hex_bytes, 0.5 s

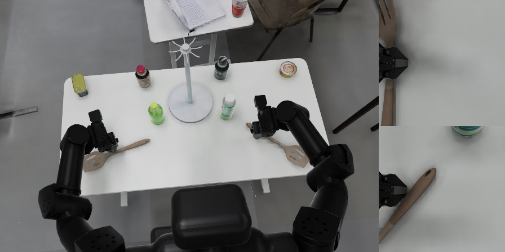R 286 1249 424, -1 100 3, 99 0 10, 0. L -356 1249 368, -2 100 5, 93 0 38, 0. Camera 1269, -1 94 35, 100 1 0

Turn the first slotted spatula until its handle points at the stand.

800800800800800800FFF6CC7F47F78037EE62CFFF
